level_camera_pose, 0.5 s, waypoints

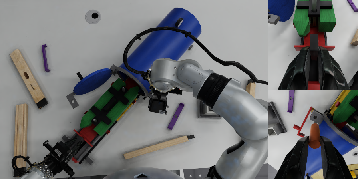R 66 650 155, 0 100 6, -98 -1 19, 17. L -165 727 12, 52 59 61, 76 0 -65, 10. Camera 839, 0 97 23, 100 0 0
R516663289500600506402499519017 L459682253552559561576500435010

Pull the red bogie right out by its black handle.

R516663289500600506402499519010 L448681241547568556576501435004
